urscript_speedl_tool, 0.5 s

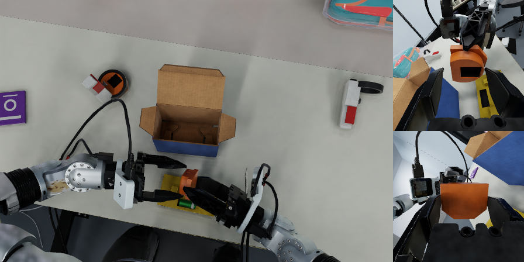R -4 790 99, -87 -4 48, 20 87 45, 56. L -32 786 108, 99 14 -7, -13 50 -85, 50. Camera 899, 0 97 25, 100 0 0

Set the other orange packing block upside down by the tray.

speedl(in_tool([0.001, 0.000, 0.001, 0.00, 0.00, 0.00]), a=5) # right
rq_move(116) # right
speedl(in_tool([0.000, 0.001, -0.001, -0.01, 0.01, 0.01]), a=5) # left
rq_move(166) # left
